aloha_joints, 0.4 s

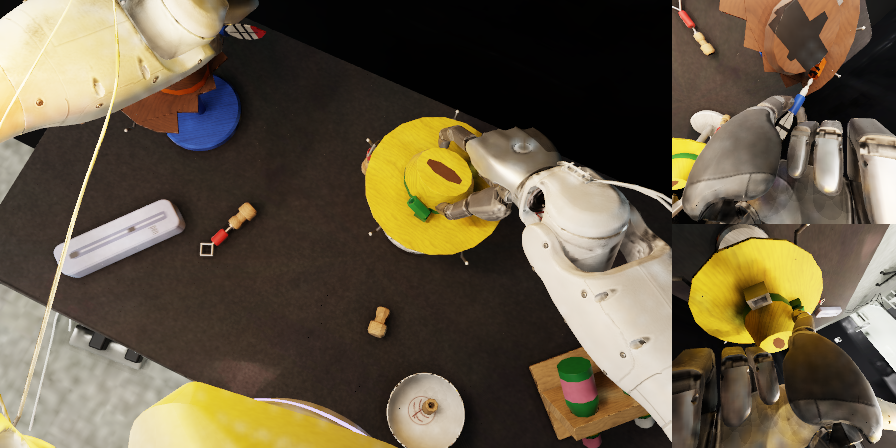R joints 101 -29 -24 80 -76 10 -1, 523 2 198, -12 32 -94, -94 -34 1, 74, tips -53 -52 198, -54 -142 201, -22 -78 100, -2 -81 93, 16 -87 81. L joints 128 -41 -62 79 -80 17 -9, 565 370 224, -3 33 -94, 100 8 -1, 10, tips -39 85 186, -39 109 193, -20 79 100, 0 81 94, 18 85 83. Camera 246 37 955, 20 10 -98, 45 -90 0
[2.234, -0.717, -1.077, 1.373, -1.402, 0.289, -0.157, 0.11, -0.039, 0.085, 0.186, -0.039, 0.109, 0.193, -0.020, 0.079, 0.100, 0.000, 0.081, 0.094, 0.018, 0.085, 0.083, 1.769, -0.509, -0.418, 1.388, -1.326, 0.171, -0.022, 0.78, -0.053, -0.052, 0.198, -0.054, -0.142, 0.201, -0.022, -0.078, 0.100, -0.002, -0.081, 0.093, 0.016, -0.087, 0.081]

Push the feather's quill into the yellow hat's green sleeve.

[2.251, -0.703, -1.066, 1.392, -1.383, 0.312, -0.177, 0.00, -0.039, 0.085, 0.187, -0.039, 0.109, 0.193, -0.020, 0.079, 0.100, 0.000, 0.081, 0.094, 0.018, 0.085, 0.083, 1.756, -0.551, -0.384, 1.545, -1.219, 0.105, -0.383, 0.32, -0.053, -0.052, 0.198, -0.054, -0.142, 0.201, -0.022, -0.078, 0.099, -0.002, -0.081, 0.093, 0.016, -0.087, 0.081]
